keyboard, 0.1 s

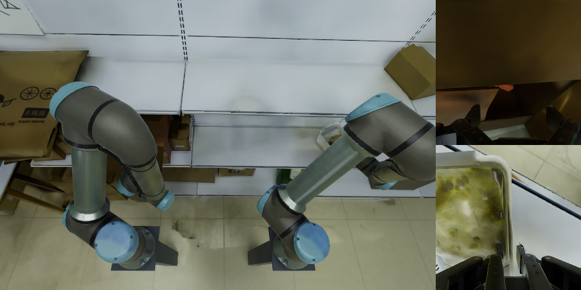R 660 1057 592, 0 93 35, -89 16 -43, 20. L -384 965 560, -43 63 64, -90 -29 -32, 88. Camera 1193, 2 87 48, 100 -2 0

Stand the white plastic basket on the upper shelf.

R> f1
